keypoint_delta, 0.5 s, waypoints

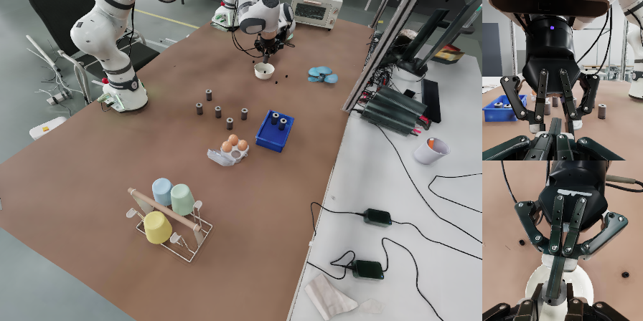R 180 636 1181, 13 87 48, 96 0 -28, 30. L 185 611 1191, -47 2 -88, -88 1 47, 0. Camera 769, 5 82 58, 100 -6 0

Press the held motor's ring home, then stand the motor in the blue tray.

R500499500530500493472499509 L499532502495503502503503498
